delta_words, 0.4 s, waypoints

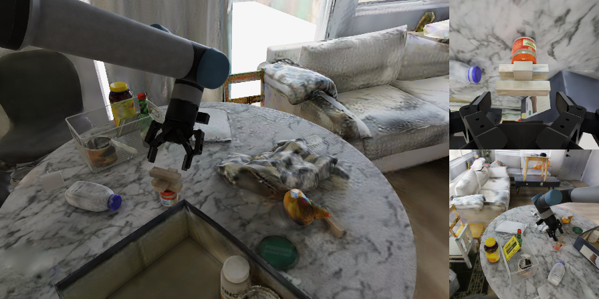R -138 458 581, -24 71 -66, 94 0 -35, 85. Camera 572, 0 58 81, 100 0 0

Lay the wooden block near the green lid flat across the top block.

R right 9 up 71 away 27 tipaway 0 open 1
